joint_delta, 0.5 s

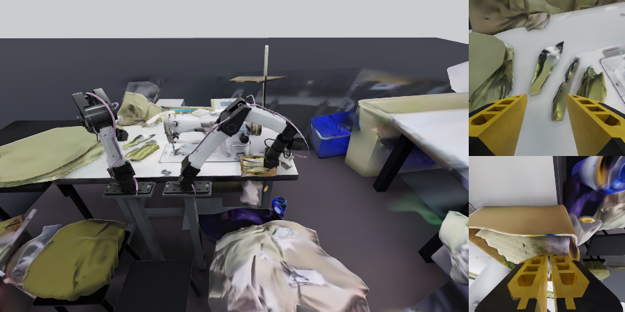R joints -79 131 105 -79 -12 17, 109 -495 43, 16 29 -94, -98 14 -13, 3. L joints 41 80 43 -24 36 46, 296 257 103, 68 -19 -71, -26 -97 1, 55. Camera -680 -323 712, 79 -2 -61, -2 -100 0

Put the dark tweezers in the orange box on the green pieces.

R500497499504499500513 L500500500500500500501
